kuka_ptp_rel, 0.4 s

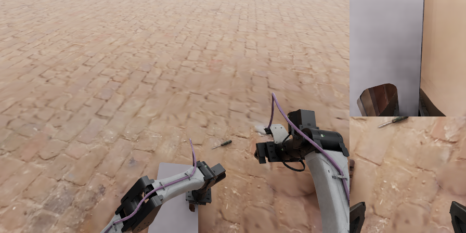R joints -12 76 89 -78 -5 -11, 279 -356 293, 43 0 -90, 0 -100 0, 90. L joints -62 141 120 -71 1 -53, 220 -103 29, -4 2 -100, -16 -99 -1, 15. Camera -69 18 859, 70 -5 -71, -6 -100 1

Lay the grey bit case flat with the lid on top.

L: PTP_REL {A1 -0.17, A2 -1.21, A3 2.45, A4 -3.32, A5 -0.35, A6 -1.05}
L: GRIP(28.9)
